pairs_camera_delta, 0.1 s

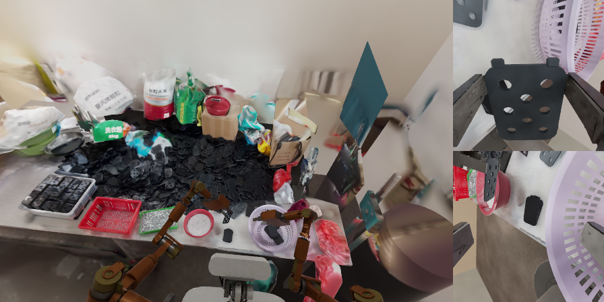R 186 404 1203, -75 34 57, 66 45 60, 74. L 6 381 1290, 65 68 35, 67 -29 -68, 54. Camera 1322, 1 -70 -71

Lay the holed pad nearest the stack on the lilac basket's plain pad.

R: position x=-16 y=-2 z=-6 rotation rx=-1.1 ry=-6.0 rz=+6.6 grip=-1 | L: position x=+11 y=-1 z=-19 rotation rx=-2.9 ry=+4.8 rz=-7.6 grip=-5
